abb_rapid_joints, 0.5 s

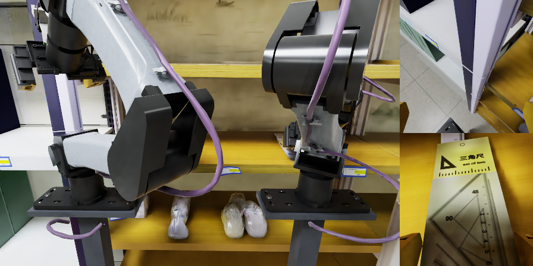R joints -35 38 10 -21 -24 -16, 206 -291 43, 73 -1 -69, -12 -99 -11, 74. L joints 49 11 55 -80 4 5, 68 290 234, 58 56 -59, 68 -73 -2, 93. Camera -414 -8 282, 95 2 -31, 2 -100 0
T_ROB_R: MoveAbsJ [-34.6,37.5,9.8,-21.0,-23.6,-16.1], vmax, fine, tool0;
T_ROB_R: g_MoveTo 73.9;
T_ROB_L: MoveAbsJ [48.7,11.1,54.5,-79.8,3.9,4.5], vmax, fine, tool0;
T_ROB_L: g_MoveTo 93.0;

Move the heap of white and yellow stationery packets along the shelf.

T_ROB_R: MoveAbsJ [-56.1,61.2,21.1,-15.2,-44.0,-41.3], vmax, fine, tool0;
T_ROB_R: g_MoveTo 69.7;
T_ROB_L: MoveAbsJ [32.1,9.3,54.3,-80.4,1.7,1.2], vmax, fine, tool0;
